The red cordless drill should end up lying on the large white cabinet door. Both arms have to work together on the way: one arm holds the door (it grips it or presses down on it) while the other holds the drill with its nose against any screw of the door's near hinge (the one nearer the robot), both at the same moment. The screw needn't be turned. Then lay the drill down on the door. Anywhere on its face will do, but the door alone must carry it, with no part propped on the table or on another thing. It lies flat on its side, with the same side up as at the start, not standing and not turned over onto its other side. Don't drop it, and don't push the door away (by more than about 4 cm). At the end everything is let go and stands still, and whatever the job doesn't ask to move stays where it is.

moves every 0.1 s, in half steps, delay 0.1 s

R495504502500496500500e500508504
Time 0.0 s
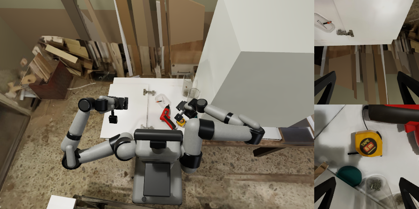C562 R548767371499600501428498569089e605682310 L444714370505583556400500509089e396710288

R480514504501486498500e500528513
R455530505504474497500e500558527
R432542507508464497500e496590536
R414548511512460497500e489614537
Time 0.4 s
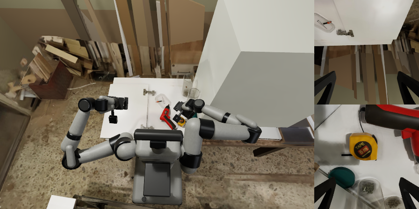C562 R542772373501600504419498558089e604691313 L444714370505583556400500509089e396710288

R404544515516462499500e478632531
R396534521521468499500e466644519
R405524527525476499500e455644505
R415514528524484501500e448636492
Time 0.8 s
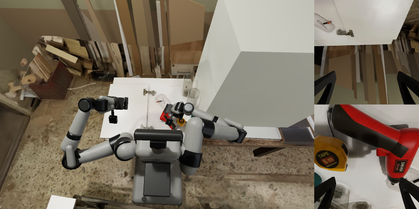C562 R524780378502598519408495538089e599715317 L444714370505583556400500509089e396710288

R435504528524496501500e444620482
R455500527521502499500e447598476
R471498519514504498500e455574478
R487496514510504498500e469544485
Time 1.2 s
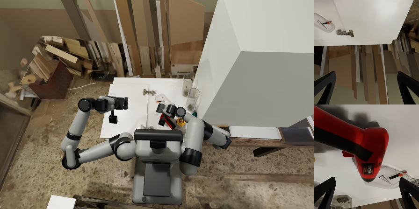C562 R515781384503594533407490537089e590734315 L444714370505583556400500509089e396710288

R496496505e488518492
R501494503
R503492504
R503492504
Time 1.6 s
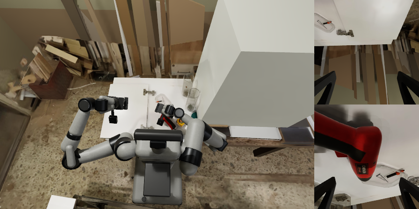C562 R514781384503594534408490537089e587738314 L444714370505583556400500509089e396710288

R503492504
R503494504
R503496504
hold
hold
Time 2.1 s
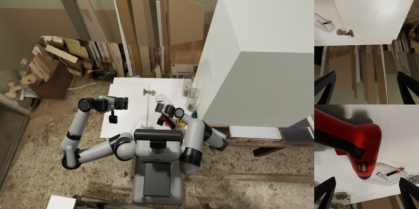C562 R514781385504594534408490537089e587738314 L444714370505583556400500509089e396710288

R505522504500498500481
R509542509500496500481
R510550507500496500490e512480508
R513550506e513476515
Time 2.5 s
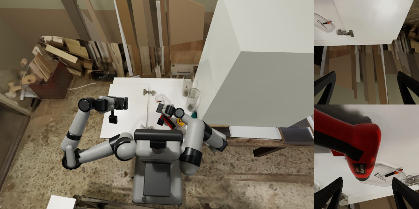C562 R514785386501594535407488535069e588737314 L444714370505583556400500509089e396710288

R513536511
R514528518
R511526510
R505522507e504486515
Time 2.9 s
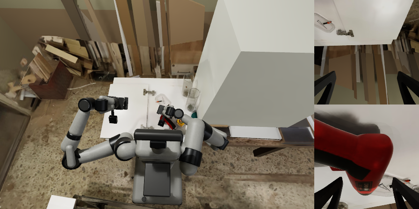C562 R515790387502594535407489534069e588735315 L444714370505583556400500509089e396710288

R505520507e505482518
R507516508
R510518507
R509520504
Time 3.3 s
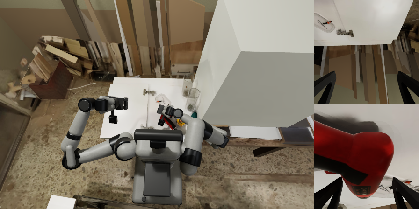C562 R515792388502594535407489534069e588734317 L444714370505583556400500509089e396710288

R506520505
R505514504e501488512
R504510502498500499460e504488511
R507506504499500497460
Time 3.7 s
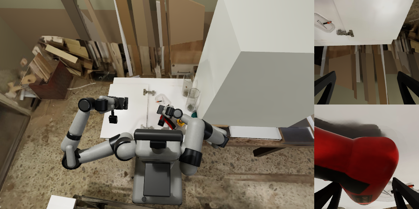C562 R514794388502594535406489534052e588734318 L444714370505583556400500509089e396710288

R510508503498502499460
R510508503498502499460
R511508501498502499460
R509508500498502499460
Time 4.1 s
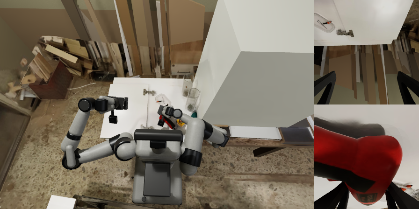C562 R514794388502594535406489534047e588733318 L444714370505583556400500509089e396710288

R509508500
R508508502
R509508500
R509508500
R509508500
R509508500
R509508500
R508508502
R508508502
R509508500
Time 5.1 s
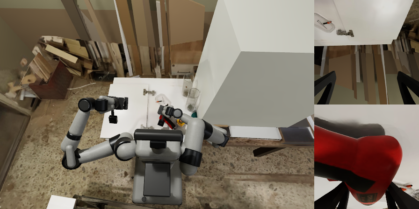C562 R515794388501594535407489534047e588733318 L444714370505583556400500509089e396710288

R507508499
R507508499
R507508499
R507508499
R507508499
R504490493496506503490 L492526503495500497460
R498474486491510509490 L487552505489500495460
R491458478489510513490 L482570505485500490460
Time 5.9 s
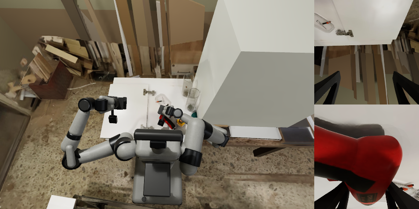C562 R517793386501595530409489540047e590732318 L442720371507585552400502509047e397711288

R476444477491508518490 L485574504485500490460
R467438481493508519490e517468511 L485572504485500490462
R468446484493510519490e514466516 L490572502484500492476
R469452487493510519490 L489572504484500492500e503528504
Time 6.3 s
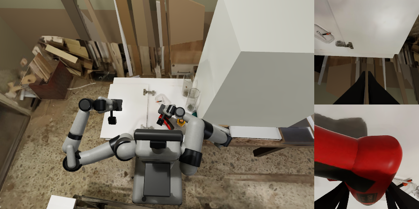C562 R514787382495597523413484547047e592729318 L440732372512589544401509508000e397714286

R464460487493508519490 L492562503488500492500e504530506
R460462487492508521490 L492552507492500494500
R455464482491510522490e501484512 L493554510491500491500
R456466485495508520490e503478517 L496552503488500492500
